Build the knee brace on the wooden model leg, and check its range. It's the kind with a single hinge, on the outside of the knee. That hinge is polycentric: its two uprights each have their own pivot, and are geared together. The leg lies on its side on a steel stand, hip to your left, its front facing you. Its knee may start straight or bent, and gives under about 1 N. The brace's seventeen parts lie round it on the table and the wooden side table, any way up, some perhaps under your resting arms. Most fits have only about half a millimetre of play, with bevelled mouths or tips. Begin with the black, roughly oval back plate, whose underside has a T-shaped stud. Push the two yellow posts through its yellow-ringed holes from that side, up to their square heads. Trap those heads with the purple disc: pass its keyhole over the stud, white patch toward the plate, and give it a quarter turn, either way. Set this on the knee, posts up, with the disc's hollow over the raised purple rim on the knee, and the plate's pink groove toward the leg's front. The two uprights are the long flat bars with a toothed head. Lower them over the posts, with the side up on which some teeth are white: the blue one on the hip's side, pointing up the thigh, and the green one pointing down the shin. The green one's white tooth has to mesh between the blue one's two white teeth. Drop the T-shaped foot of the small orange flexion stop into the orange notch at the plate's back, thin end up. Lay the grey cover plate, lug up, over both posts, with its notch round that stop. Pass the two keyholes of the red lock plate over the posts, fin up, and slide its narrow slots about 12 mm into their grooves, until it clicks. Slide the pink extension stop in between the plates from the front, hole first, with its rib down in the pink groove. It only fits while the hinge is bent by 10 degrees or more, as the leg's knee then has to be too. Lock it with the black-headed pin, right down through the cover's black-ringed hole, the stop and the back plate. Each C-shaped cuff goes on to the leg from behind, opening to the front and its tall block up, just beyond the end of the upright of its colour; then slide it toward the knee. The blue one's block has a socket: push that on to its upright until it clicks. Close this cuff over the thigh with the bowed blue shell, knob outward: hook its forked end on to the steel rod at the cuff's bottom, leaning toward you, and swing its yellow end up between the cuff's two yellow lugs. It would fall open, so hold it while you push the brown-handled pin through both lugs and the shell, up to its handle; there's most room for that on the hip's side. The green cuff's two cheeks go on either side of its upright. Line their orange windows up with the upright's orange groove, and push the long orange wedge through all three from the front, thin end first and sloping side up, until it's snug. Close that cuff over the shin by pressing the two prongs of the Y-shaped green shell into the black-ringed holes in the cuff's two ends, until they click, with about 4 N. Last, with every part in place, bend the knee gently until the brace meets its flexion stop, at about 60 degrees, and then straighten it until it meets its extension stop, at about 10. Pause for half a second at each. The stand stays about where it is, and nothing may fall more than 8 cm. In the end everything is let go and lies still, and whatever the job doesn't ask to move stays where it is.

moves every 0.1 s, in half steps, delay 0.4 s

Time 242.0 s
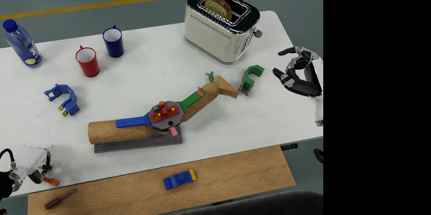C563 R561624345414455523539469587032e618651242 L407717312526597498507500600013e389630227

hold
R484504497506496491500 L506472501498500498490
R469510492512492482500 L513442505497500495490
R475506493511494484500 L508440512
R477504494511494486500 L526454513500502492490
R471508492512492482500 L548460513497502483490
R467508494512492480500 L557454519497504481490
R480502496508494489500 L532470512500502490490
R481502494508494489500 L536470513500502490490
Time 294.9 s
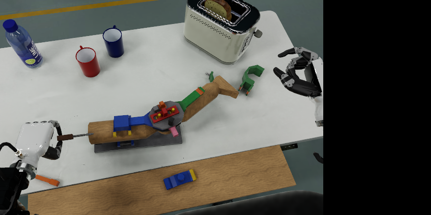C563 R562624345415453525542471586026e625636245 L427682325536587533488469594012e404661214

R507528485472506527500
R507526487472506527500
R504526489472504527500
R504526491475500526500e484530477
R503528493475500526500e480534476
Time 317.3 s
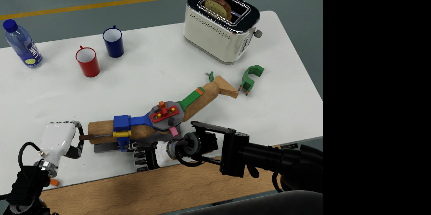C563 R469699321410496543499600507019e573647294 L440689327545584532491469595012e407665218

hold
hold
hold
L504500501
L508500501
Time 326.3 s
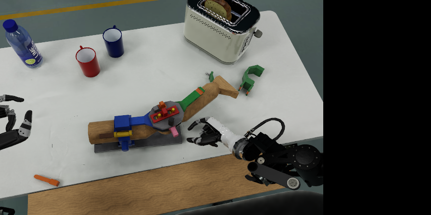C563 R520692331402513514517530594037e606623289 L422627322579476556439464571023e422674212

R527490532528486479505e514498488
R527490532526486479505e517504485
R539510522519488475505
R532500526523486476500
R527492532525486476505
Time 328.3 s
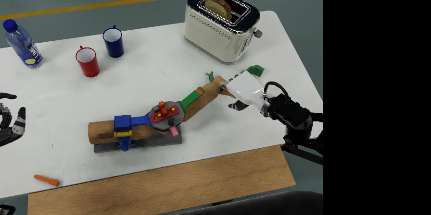C563 R550689361450587504450468581046e609613288 L422626322579474556439464570023e423675213

R529502538512486468500
R533506539510488467500
R533508541510488467500e483510513
R537512544510488467500e481514515
R542522536506490469500
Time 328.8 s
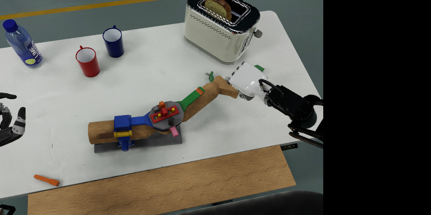C563 R559690370478597510432477570046e605612291 L422626322579474556439464570023e423675213

R532520533503492472500
R523514529504494478500
R508508514502496488500
R503516507501496494500
R507524505499496494500
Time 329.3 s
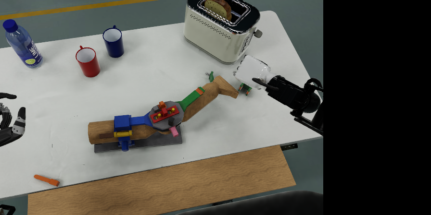C563 R570693381505598517422494562046e601613294 L422626322579474556439464570023e423675213

R507526503499498494500
R504522503
R502518502501498496500
R504516503
R502514502499498496500
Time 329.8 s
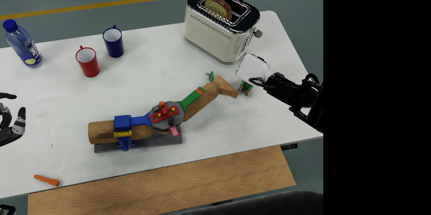C563 R573696384513597519420499560046e597616296 L422626322579474556439464570023e423675213

R502516500
R502516500499498496500
R500512500
R496506497
R496504497
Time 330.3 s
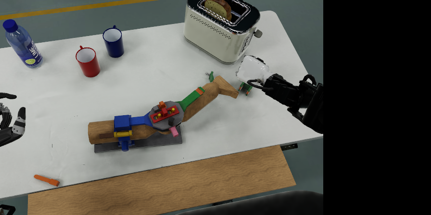C563 R574699385515597519420501560046e595619297 L422626322579474556439464570023e423675213

R498504498
R498504498
R498504498
R498504498
hold
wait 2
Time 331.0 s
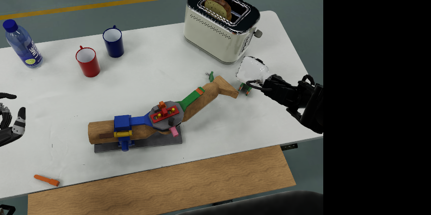C563 R575700386517597519420502559046e594620297 L422626322579474556439464570023e423675213

hold
R500504500
R500510500
R500512500
R502512502
R502512502
R500514500
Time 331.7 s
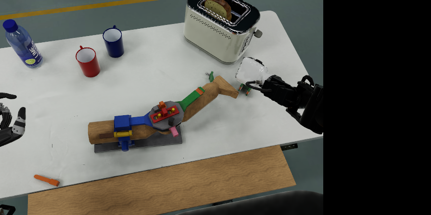C563 R575701385517597519419502559046e594621297 L422626322579474556439464570023e423675213

R498514500
R498510500
R498510500
R500510502
R500512500
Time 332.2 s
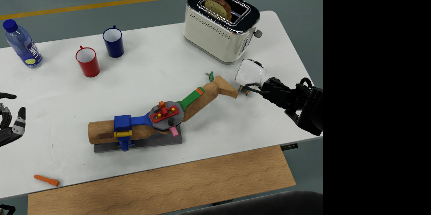C563 R575704386517597519419503559046e593624297 L422626322579474556439464570023e423675213

R500514500
R498514500
R498514500
R498510500
R500506500500498502460
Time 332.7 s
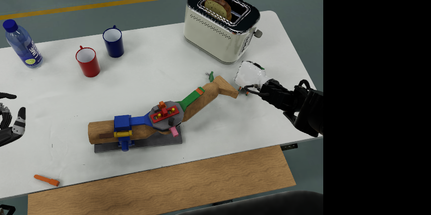C563 R575707386517597519419502559046e591626297 L422626322579474556439464570023e423675213

R498502500500498502460
R500500500500502500467
R500500500500502500467
R498500500500500500467
hold
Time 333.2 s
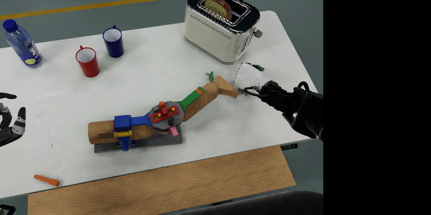C563 R575709386516597519419502558037e590628297 L422626322579474556439464570024e423675213

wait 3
R496470497498500502490
R493442493497500506490
R498434502
R496432499497504507490 L511504498496502491500
R483430493489504514490 L519510495493506484500
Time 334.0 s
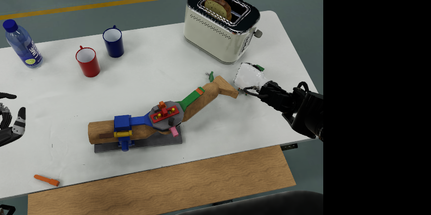C563 R574708385516597517419503558037e592626297 L422626322579474556439464570024e423675213

R481422492489502516490 L523514494493508482500
R492448499496502509490 L515510497494504489500
R491450496496502509490 L519510495494504487500
R480444486489502514490 L525514495492506480500
R474428487489500516490 L528518493490508478500
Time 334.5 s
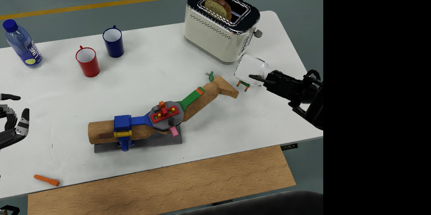C563 R569693382506599509419500559037e597614296 L425628322578469554438472573024e425676212

R489452494494500509490 L517510495494506489500e497496485
R487454493494502511490 L517512495494506489507e493494484
R475448481487502516490 L524516492491508482507
R469434482488500520490 L528520491488508477505
R485458491494500511490e512492490 L517510495492504486500
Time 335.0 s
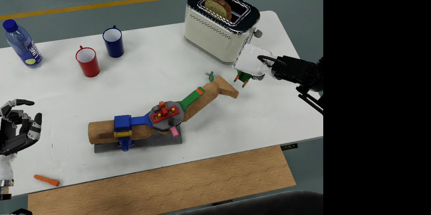C563 R565680379496600502420496559037e601606293 L430631321576462553439485578024e429677210

R485460491494500511490 L517510495494504487505e495494485
R476458477484500517490 L526516491492508480505e496494479
R472446478486500518490 L530522489489510482500
R469444480486502520490 L530522489488508479507
R466444477486502522490 L530522489488508475507
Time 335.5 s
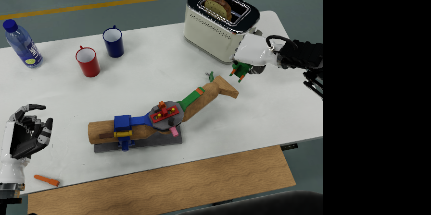C563 R558669374482598490421491560037e603602291 L435634319572454551442500582028e431677207

R471452480488502518490 L529518489490508478505e498494479
R470454478486502520490 L529520489488508477505e492490478
R462452474483504523490 L535526486486510475505
R471462482488502518490 L527520489490508480500
R471466480486502518490 L529520489490508480507e497494483
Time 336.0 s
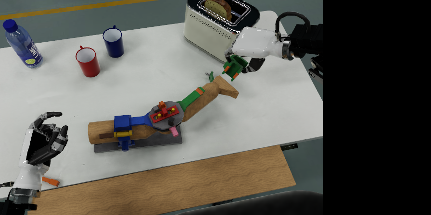C563 R549656367464591477423486562037e604600289 L443639317566445551451519585033e433677203

R462460473481502523490 L535524486487510473506e496492479
R471472480489500516490 L527522489489508482500
R472476478486500518490 L529522489490508480506
R461468470479500526490 L537526487485512471506
R457474469476498528490 L542530483484512468507e499492482
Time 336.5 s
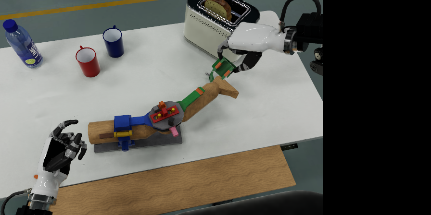C563 R539646360447577464428481566037e605599289 L451645314558436551465537586038e433675198

R457482469476496528490e501528506 L542528483484512468506e493490482
R457488469476498528490e503536507 L546532484484514468507
R461502468473498525490 L543530486484512468506
R460508466473498525490 L543530488484512468507e500496492
R456504465476500528490 L541528489484512466506e491496494
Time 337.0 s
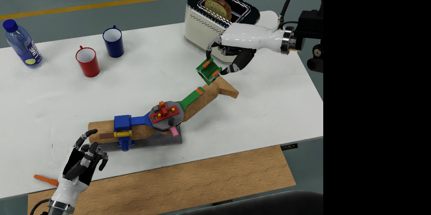C563 R528638353432555452431476569037e605601289 L460651311546430554485554583043e435674194

R457512467476500528490 L542530492484512468500
R456518465474500528490 L542528494484512468500
R454524465474500528490e497562504 L542524496484512468500e499502508
R454528465474498528490e494570501 L541522500484512468500e490504512
R456548463470500527490 L539520507483514470500
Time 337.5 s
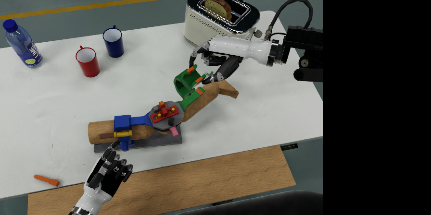C563 R517637345422524442437474574037e605610290 L472658308531426560512565575048e436674193

R452544462472500527490 L538516515484512468500
R454542465477500526490 L536506525487510471500
R461540470479500525490 L529500530488510475500e487514546
R468534474482498519490e478568490 L523496529492508480500e473510548
R477528483487500514490e482560486 L518494526494506489500
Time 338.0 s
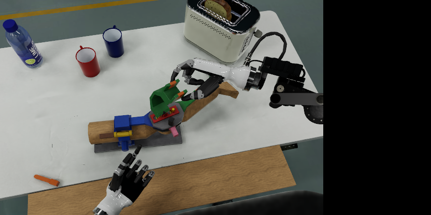C563 R505644336420490441444476579037e603624290 L482664309516429568540568561048e437676196

R484530487488500508490 L512492523495504493500
R490520490493500507490 L508488520497504493500e483504534
R491510494495500507490 L507490518499504496500e474500532
R493510497495500505490e492530488 L506496513498502500500
R493508497e492530486 L504496511498502498500
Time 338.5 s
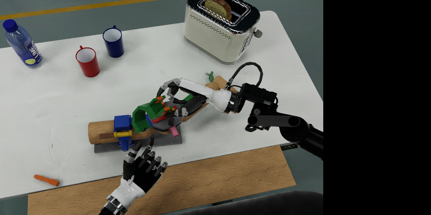C563 R497652330423470443447479582038e599638289 L488663316509432573554565553048e437679205

R493516493495502503490 L504496509
R495512495495502503490 L504494509499502496500e479498523
R495508495497500504490 L504494511e475496524
R496504497 L505498507
Re496516491
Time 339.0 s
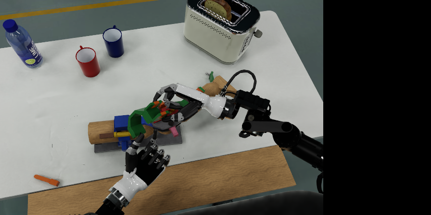C563 R495654329425465444449479583038e597643287 L489661319508433574557564552048e434679211

Re498514491
R500506500
hold
hold
hold
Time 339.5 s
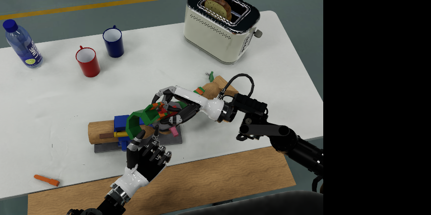C563 R495655328425463445449479583038e596646286 L490660321507433574559563551048e432679214

hold
hold
hold
hold
L502488513498498498500
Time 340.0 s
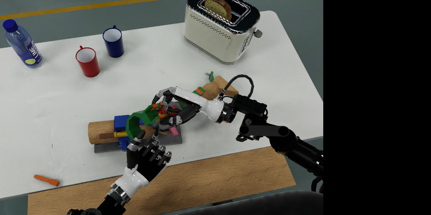C563 R495655328425463445449479583038e596647286 L490660321507433574559563551048e432679215

L501476525
L503466527
L503468527503498496500e492498541
L503480517501498496460e489496528
L503492505502500500460
L502498498500500500465
L502500498500500500465
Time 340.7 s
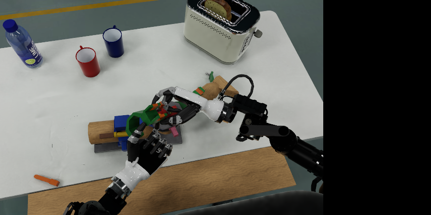C563 R495655328425463445449479583038e596647286 L490656326505434575560562551048e433679219

L502500498500500500465
hold
hold
hold
hold
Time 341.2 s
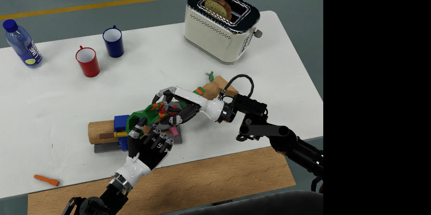C563 R495655328425463445449479583038e596647286 L490655327504434575559562551038e432679222

R498500498498500502520
R498500500498500502520
R498500500500500500514
R502500500500500500505
hold
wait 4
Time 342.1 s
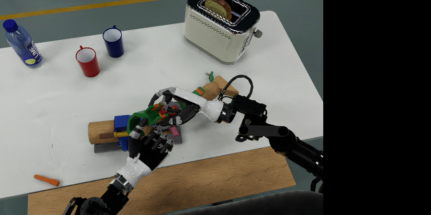C563 R495655328425462445449479584048e596646286 L490655327504434575559562551038e432679222

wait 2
R523510519503500496500
R546520535503502493500
R533514529503504494500
R513498509511504486500 Le480492510
R504488501517504475500e530482491 Le475492514
R506480501520506469500e534474492
R505486495516506470500
R505480497520506471500
R502478498520506469500
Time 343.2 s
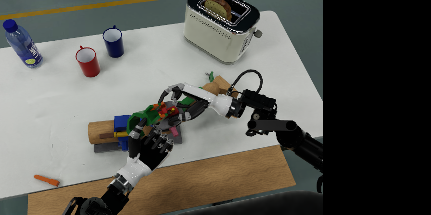C563 R501656333420476445449479583048e599643286 L490655327504434575559562551038e431679223

R502476498520504471500 Le479492512
R502474498522504472500 Le477490512
R502476498520506471500 L503516505502502502490
R501478496519504473500 L504530509500504502490
R500484498514502482500 L502526509
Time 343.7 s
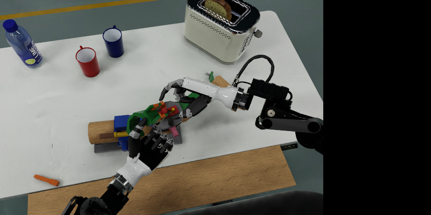C563 R502653332415507448448481583048e606634285 L490655327504434575560562551038e429678224

R498482498514504482500 L499510504
R500482498517506473500
R499476496520504471500
R498476498519504473500
R496484497513502484500 Le484492509
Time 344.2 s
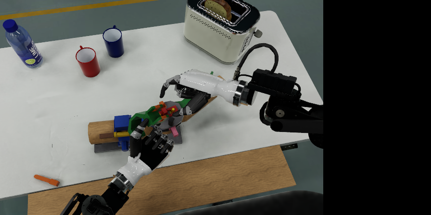C563 R502649332417532455448481583048e608625287 L491659328506434575560563550038e427677225

R491490494508500491500 Le484492509
R489502494506502491500
R485500491508500491500
R485500491508500491500
R487500491505500493500
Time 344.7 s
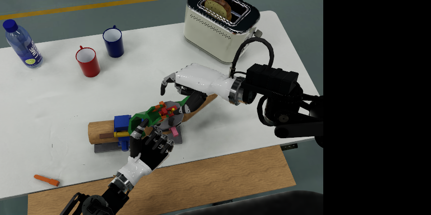C563 R502645331424553463447482583048e606619290 L491659328507434575560563550038e426676226

R491500494
R496498497
hold
hold
R491508496
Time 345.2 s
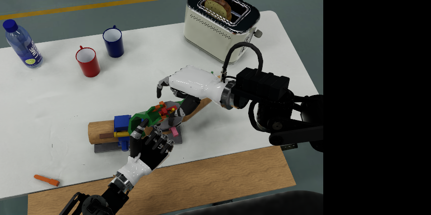C563 R500646330427559466446481582048e603618292 L491659328506434575560563550038e425676226

R483514491
R480516488
R487510493
R489508494e493488507
R491508494500502498500e493484507
R491496496
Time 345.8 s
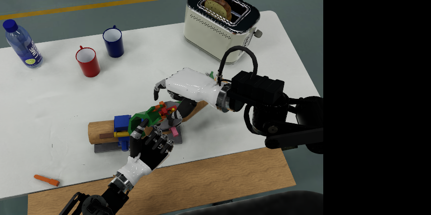C563 R497648328427560466446481582048e601619293 L491659328506434575560563550038e425676226

R489502496
R489506494
R489506494
R493504497498500502460e495490503
R496502497498500502460e500488502
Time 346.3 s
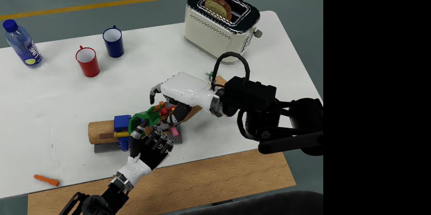C563 R495650327428561467447482583048e600618294 L491659328506434575560563550038e425676226

R500496502502500500467
R500496500502500500467
R500496500502500500467
hold
hold
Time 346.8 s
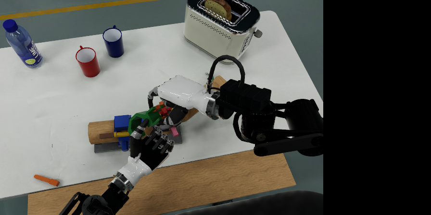C563 R494651326427560466447483583037e599617295 L491659328506434575560563550038e425676226

hold
hold
L500502500500500500520
L500502500500500500520
L500502500500500500516
L500500498500500500505
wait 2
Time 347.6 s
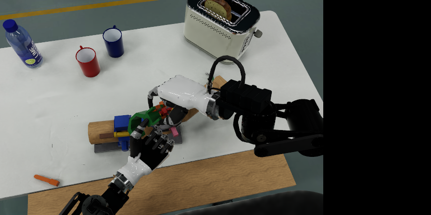C563 R494651327427560467447482583037e599617295 L491659328506434575559563550046e425676226

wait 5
R494496529506498499490 L498516477502500502500
R491492559514498501490 L494534454501498504500
R492494553514498501490 L492536456
R494498552515498497490 L487518459502496509500
R494498564517498495490 L480504457509494518500
R495498568517498495490 L476502453508492520500
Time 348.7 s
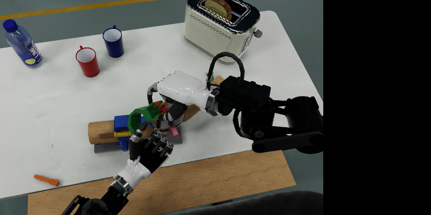C563 R493650333427562470446477581037e597617296 L490662323507433574558563552048e423675222

R497500538511498498490 L485502473504496511500
R501506539509498494490 L487498481504496511500
R506514556514498488490 L479488480509492518500
R509516569517498487490 L474490477508492520500
R503508537507498493490 L484494487506496511500
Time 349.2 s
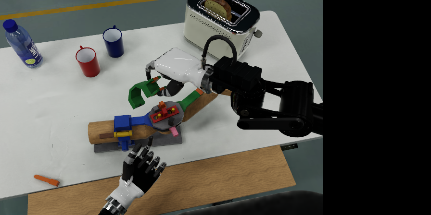C563 R493649347430567478445468577037e593616298 L486664313512431571548567557048e419673213

R508514534506500491490 L483494493506496511500
R515526548509498483490 L475486491509494518500
R522532557510498481490 L471484490508492520500
R510516532506498491490 L483490495504494511500
R515520527502500488490 L482490497506496511500
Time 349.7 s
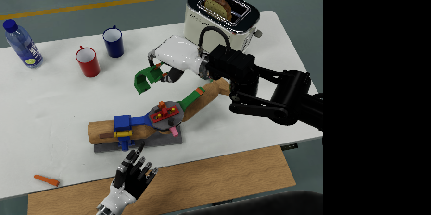C563 R495653360437576484440466572037e589616300 L481661309518428566535568564048e414669208

R528536536504498480490 L474486497509494518500
R535542543504500478490 L468484496510492520500
R516522523500500488490 L482490499506494511500
R519524518498500487490 L482490501506494513500
R532540522497498481490 L473482501509494518500
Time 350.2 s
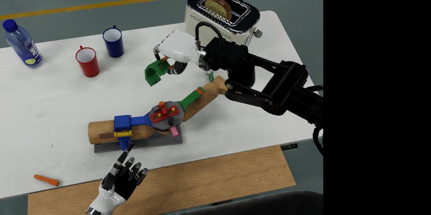C563 R501661371449585488435471570037e584615301 L475658308526427563521568571048e410666207

R543550529496500477490 L469480500510492520500
R521526516498500487490 L482490501506494511500
R523526508496502487490 L481490503506496511500
R539540509494502480490 L471484503509494518500
R549548511492502478490 L467480504512492521500
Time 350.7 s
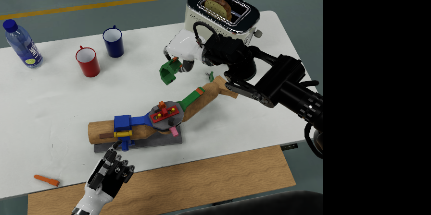C563 R510671378464592487431483570037e579615303 L469654307534426559506564577048e406661205

R525526507496500487490 L481490503508496512500e497494493
R530520489498500491490 L475488505507494516500
R548524472496500489490 L460478507512490523500
R546520482496502491490 L471482505511492518500
R521506496 L471484505510492520500
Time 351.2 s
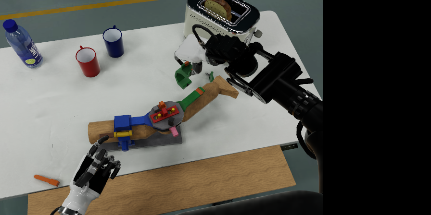C563 R518679381476596483431495572037e576616303 L463650308541427555495558581048e402657205

R506502499 L458476508513490527500
R504502499 L451470509514488531500
L451470509514488531500
L454468508514488531500
L454468508514486533500
